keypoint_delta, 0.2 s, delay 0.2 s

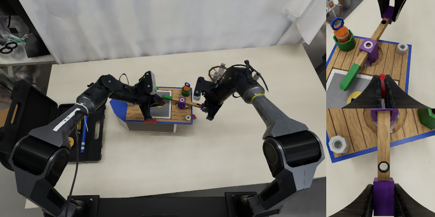R 160 711 359, -25 97 4, 31 4 95, 20. L -17 655 352, 73 67 13, 18 0 -98, 5. Camera 866, -1 90 45, 100 1 0

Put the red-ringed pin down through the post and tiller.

R477500506503501506500500497 L500500500499500505501500496
